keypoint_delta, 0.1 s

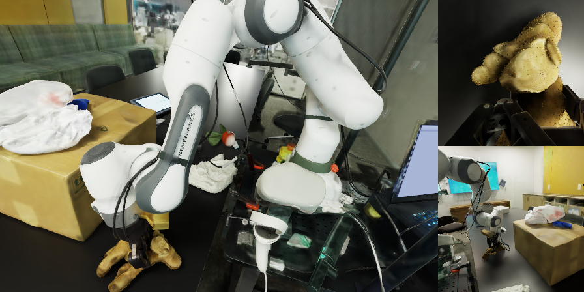R -108 594 340, 25 97 -2, 21 -7 -97, 53. Camera 647, 8 52 85, 99 -16 0

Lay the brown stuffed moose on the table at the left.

R500498500494502538510499466
